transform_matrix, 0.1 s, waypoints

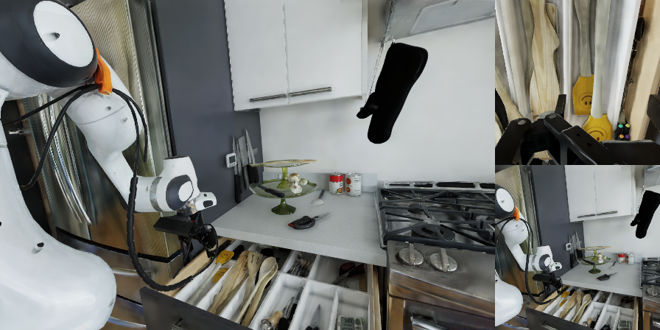R 491 131 2, 15 1 -99, 0 100 1, 76. Camera -40 -362 416, 87 46 -17, 45 -89 -9
matrix: -0.989 -0.002 0.146 0.491 -0.001 1.000 0.006 0.131 -0.146 0.006 -0.989 0.002; gripper: 0.076

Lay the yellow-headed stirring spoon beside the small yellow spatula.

done
